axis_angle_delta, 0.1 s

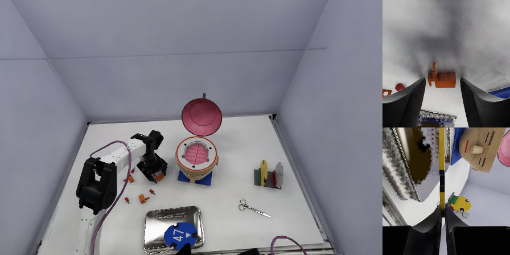R 69 -22 106, 90 4 -44, 44 1 90, 5. L 385 107 16, 1 0 -100, 67 -75 1, 53. Camera -46 -53 878, 65 -1 -76, -4 -100 -2

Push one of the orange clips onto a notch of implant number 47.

right position: 0.2 0.1 0.2; rotation: 0.94 0.11 -0.33 1.1; gripper: 0.0
left gripper: 5.2
